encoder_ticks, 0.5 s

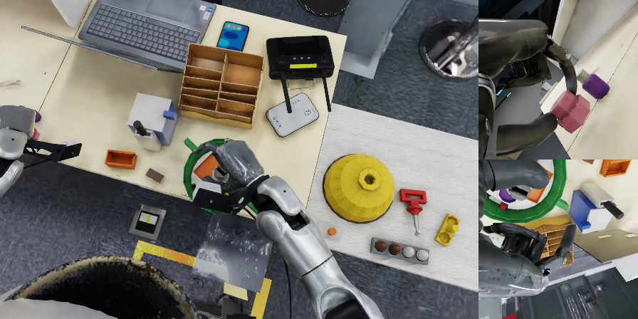R joints -27 -5 50 -78 33 -2 -5, 352 48 202, -11 71 -69, 73 53 43, 52, tips 72 119 88, 20 173 114, 8 114 53, -11 115 52, -33 111 53. L joints -9 44 -20 -74 -68 -16 21, 358 552 50, -3 50 -87, -100 -5 0, 31, tips 47 -111 95, 15 -143 116, -6 -101 57, -21 -103 55, -45 -99 55. Camera 157 -85 1002, 28 7 -96, 26 -97 0
1737,1989,2616,1159,2420,2023,1987,52,72,119,88,20,173,114,8,114,53,-11,115,52,-33,111,53,1940,2551,1820,1205,1270,1869,2290,31,47,-111,95,15,-143,116,-6,-101,57,-21,-103,55,-45,-99,55

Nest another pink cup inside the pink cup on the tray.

1737,1989,2616,1159,2420,2023,1987,57,72,119,88,20,173,114,8,114,53,-11,115,52,-33,111,53,1938,2555,1820,1189,1285,1864,2286,0,47,-111,95,15,-143,116,-6,-101,57,-21,-103,55,-45,-99,55
